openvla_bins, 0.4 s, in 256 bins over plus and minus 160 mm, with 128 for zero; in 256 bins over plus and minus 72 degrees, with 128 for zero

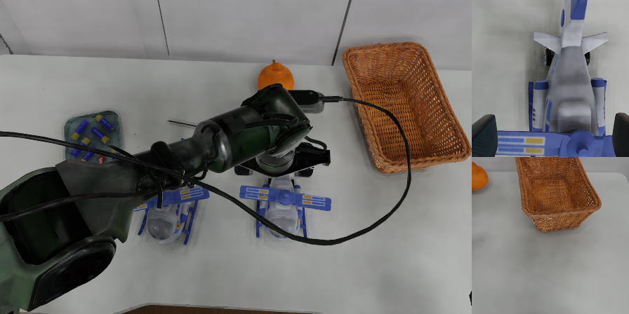R 311 151 436, 3 -58 82, 100 2 -3, 100. L 63 18 684, 7 29 95, 100 2 -8, 70. Camera 761, 0 -48 -88

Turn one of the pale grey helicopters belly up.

128 128 128 128 128 128 255 133 136 135 127 127 128 178
